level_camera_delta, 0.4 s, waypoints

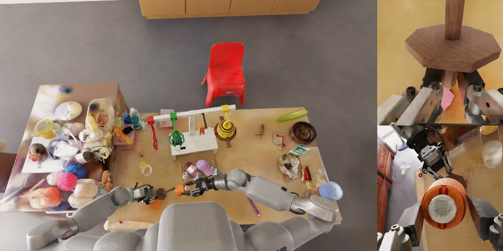R -36 1211 246, -87 49 -6, 14 34 93, 52. L -184 1382 245, 57 80 17, 22 5 -97, 17. Camera 1451, -1 89 46, 100 1 0

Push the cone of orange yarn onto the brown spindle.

R484506522497497500459 L500500500500500500483
